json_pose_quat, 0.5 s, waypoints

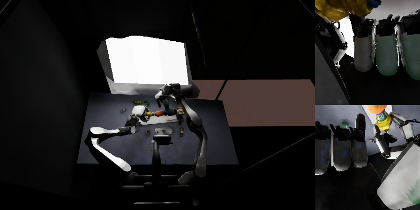R 518 -35 166, -67 16 -72, -70 -46 55, 93, tips 25 134 70, 27 14 79, 19 75 5, 35 73 -7, 50 72 -24. L 502 86 87, 24 -88 -41, 96 14 26, 41, tips 38 -111 67, 38 -45 70, 19 -76 8, 34 -74 -5, 46 -74 -24. Camera -182 24 1294, 54 -1 -84, 0 -100 1
{"right": {"position": [0.518, -0.035, 0.166], "rotation": [0.125, 0.778, -0.507, -0.350], "gripper": 0.093, "thumb": [0.025, 0.134, 0.070], "index": [0.027, 0.014, 0.079], "middle": [0.019, 0.075, 0.005], "ring": [0.035, 0.073, -0.007], "little": [0.050, 0.072, -0.024]}, "left": {"position": [0.502, 0.086, 0.087], "rotation": [0.476, 0.601, 0.584, -0.266], "gripper": 0.041, "thumb": [0.038, -0.111, 0.067], "index": [0.038, -0.045, 0.070], "middle": [0.019, -0.076, 0.008], "ring": [0.034, -0.074, -0.005], "little": [0.046, -0.074, -0.024]}}

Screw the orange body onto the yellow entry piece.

{"right": {"position": [0.518, -0.036, 0.164], "rotation": [0.124, 0.778, -0.506, -0.350], "gripper": 0.095, "thumb": [0.025, 0.132, 0.071], "index": [0.027, 0.015, 0.079]}, "left": {"position": [0.504, 0.076, 0.087], "rotation": [0.478, 0.600, 0.583, -0.267], "gripper": 0.000, "thumb": [0.038, -0.112, 0.067]}}
